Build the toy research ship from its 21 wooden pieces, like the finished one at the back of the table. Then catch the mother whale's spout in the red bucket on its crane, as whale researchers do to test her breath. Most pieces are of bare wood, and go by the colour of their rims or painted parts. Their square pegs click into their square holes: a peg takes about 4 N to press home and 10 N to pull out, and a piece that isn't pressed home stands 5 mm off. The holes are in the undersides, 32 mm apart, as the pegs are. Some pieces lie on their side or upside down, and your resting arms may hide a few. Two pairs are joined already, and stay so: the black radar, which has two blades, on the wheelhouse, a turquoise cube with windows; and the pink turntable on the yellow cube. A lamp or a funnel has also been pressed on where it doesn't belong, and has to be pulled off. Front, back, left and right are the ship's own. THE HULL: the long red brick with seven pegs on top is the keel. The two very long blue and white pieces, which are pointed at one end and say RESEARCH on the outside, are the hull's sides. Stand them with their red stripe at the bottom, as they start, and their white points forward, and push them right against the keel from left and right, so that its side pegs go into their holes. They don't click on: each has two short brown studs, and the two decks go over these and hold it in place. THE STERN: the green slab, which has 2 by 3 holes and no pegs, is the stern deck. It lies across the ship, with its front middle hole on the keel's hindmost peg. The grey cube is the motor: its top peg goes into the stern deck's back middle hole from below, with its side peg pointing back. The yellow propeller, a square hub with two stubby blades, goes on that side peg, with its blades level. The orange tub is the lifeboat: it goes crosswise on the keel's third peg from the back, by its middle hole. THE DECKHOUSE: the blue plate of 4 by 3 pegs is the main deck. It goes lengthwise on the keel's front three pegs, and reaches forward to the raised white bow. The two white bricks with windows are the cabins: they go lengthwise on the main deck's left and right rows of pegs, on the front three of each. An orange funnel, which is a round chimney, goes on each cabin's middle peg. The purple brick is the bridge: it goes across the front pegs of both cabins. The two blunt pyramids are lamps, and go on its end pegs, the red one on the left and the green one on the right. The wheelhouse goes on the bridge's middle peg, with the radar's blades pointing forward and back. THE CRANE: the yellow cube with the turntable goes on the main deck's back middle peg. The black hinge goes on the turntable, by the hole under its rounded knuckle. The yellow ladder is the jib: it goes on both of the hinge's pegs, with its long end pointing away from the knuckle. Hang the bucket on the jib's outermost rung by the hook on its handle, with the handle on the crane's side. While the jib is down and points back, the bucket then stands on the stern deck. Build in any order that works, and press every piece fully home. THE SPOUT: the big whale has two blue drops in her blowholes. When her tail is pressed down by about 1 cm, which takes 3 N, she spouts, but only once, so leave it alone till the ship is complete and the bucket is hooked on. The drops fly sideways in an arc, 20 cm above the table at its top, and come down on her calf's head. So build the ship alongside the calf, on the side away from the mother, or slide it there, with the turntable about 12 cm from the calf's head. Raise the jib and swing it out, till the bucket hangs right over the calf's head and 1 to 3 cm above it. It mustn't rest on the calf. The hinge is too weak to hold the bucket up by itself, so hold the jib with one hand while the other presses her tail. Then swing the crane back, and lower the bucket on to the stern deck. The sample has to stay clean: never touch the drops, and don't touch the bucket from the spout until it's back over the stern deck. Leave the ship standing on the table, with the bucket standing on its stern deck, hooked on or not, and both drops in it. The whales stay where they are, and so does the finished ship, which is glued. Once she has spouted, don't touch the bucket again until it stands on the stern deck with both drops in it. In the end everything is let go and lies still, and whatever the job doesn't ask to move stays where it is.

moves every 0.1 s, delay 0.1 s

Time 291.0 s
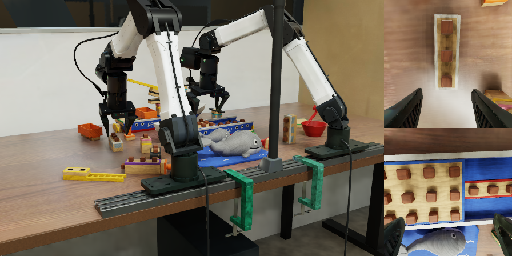C514 R516569590496598519587494550096 L444576552491597524594500533055

R531478533501506503500
R524478524501504503500
R525480522500503503492
R527482523500503503492
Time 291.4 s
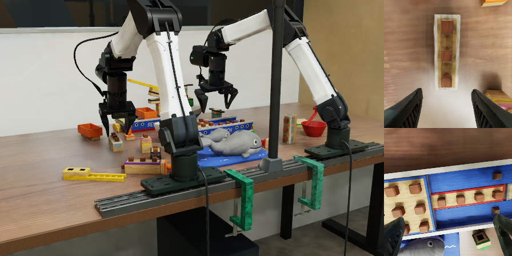C514 R525568600499598519590493544094 L444576552491597524594500533055

R532483527500504503500
R527484521500504503500
R528486518499504502500
R531487518499504502500
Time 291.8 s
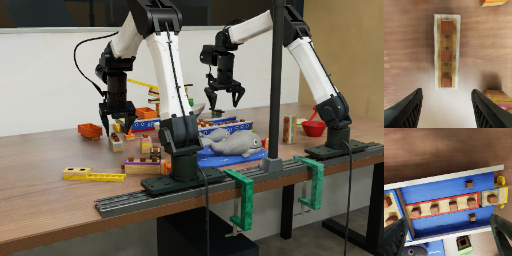C514 R534568609500598518592493539089 L444576552491597524594500533055

R536489521498505502500
R531489517499504502500
R531491515499504501500
R533493513498504501500
